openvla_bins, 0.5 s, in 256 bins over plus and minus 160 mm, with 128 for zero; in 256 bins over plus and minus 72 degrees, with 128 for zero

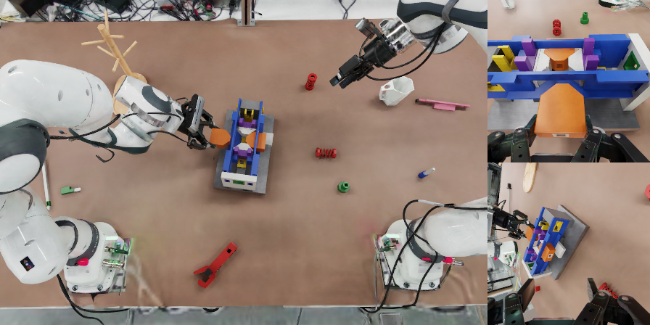R 294 -244 903, -64 49 59, 63 -11 77, 70. L -102 -86 1021, 70 34 63, -16 93 -34, 61. Camera 1039, 0 -34 -94

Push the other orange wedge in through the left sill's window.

128 128 128 128 128 128 211 130 129 128 128 128 128 61
